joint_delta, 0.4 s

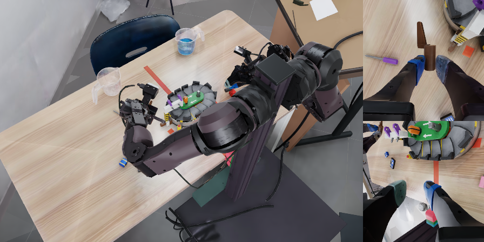R joints -13 20 13 121 67 -15 -71, 228 -96 184, 36 64 -67, -3 -72 -70, 22. L joints -46 -48 62 73 -38 -36 25, 348 162 107, 35 -45 -82, -87 -48 -11, 14. Camera -261 462 1105, 43 -31 -85, -59 -81 0

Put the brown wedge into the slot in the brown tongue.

R533482420516485448525498 L519405531644467538418486
